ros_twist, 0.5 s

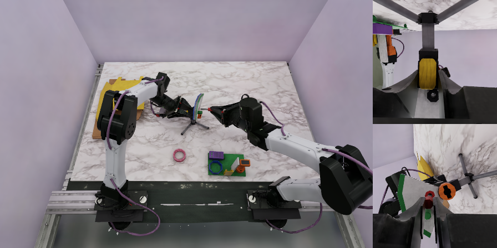R 337 -78 166, 78 42 -46, -43 -17 -89, 14. L 355 20 102, -21 -76 -61, 96 -28 2, 26. Camera -107 49 848, 48 -1 -88, -1 -100 0

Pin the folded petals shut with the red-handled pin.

right_twist: {linear: {x: 0.005, y: 0.009, z: -0.002}, angular: {x: 0.00, y: 0.00, z: 0.00}}
right_gripper: {position: 0.000}
left_twist: {linear: {x: 0.000, y: 0.000, z: 0.000}, angular: {x: 0.00, y: 0.00, z: 0.00}}
left_gripper: {position: 0.000}
